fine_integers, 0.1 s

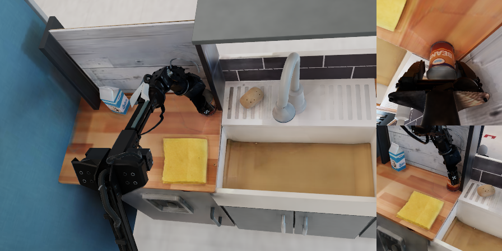R 423 -45 54, 18 -31 -93, 84 54 -2, 52. Camera 9 -246 797, 41 27 -87, 11 -96 -24
42340,-4541,5435,13483,24723,-2708,5209

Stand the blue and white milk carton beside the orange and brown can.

41976,-2704,8911,12786,25112,-2506,5320
